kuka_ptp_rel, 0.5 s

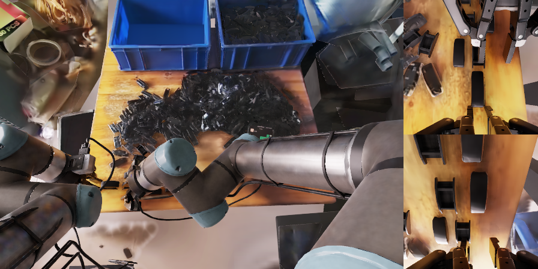R joints 133 -63 122 -173 -67 -42, 266 262 24, 0 54 -84, -100 0 0, 34. L joints 85 -96 151 -147 -105 -95, 289 350 17, 0 -25 -97, -100 0 0, 18. Camera 69 66 753, 46 -3 -89, -3 -100 2

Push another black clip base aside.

R: PTP_REL {A1 -0.16, A2 -0.68, A3 -0.10, A4 0.75, A5 0.05, A6 -0.15}
R: GRIP(33.8)
L: GRIP(0.3)
